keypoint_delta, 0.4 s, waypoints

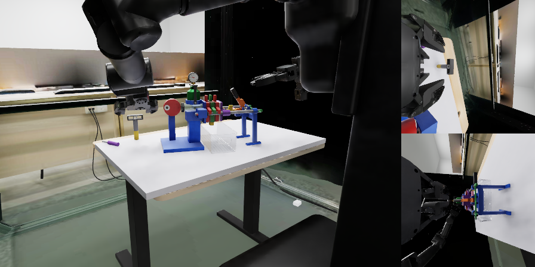R 212 78 1028, -94 27 -20, 21 0 -98, 7. L -259 196 1012, -29 50 81, 94 0 34, 82. Camera 313, 0 26 96, 100 0 0

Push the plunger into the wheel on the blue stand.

R500500500501500496499500505 L488524539497500498505501501
